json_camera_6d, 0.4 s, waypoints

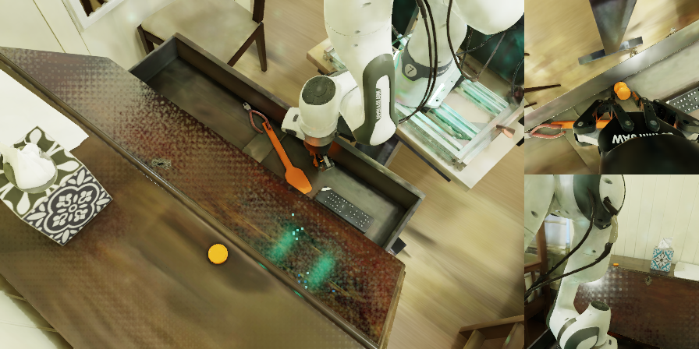R 159 -42 1134, 12 38 92, 39 83 -40, 46. Camera 885, 0 -44 -90
{"arm": {"position": [0.159, -0.042, 1.134], "rotation": [0.911, -0.410, 0.050, 0.395, 0.829, -0.397], "gripper": 0.046}}

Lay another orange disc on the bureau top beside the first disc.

{"arm": {"position": [0.159, -0.041, 1.135], "rotation": [0.909, -0.413, 0.052, 0.398, 0.826, -0.398], "gripper": 0.046}}
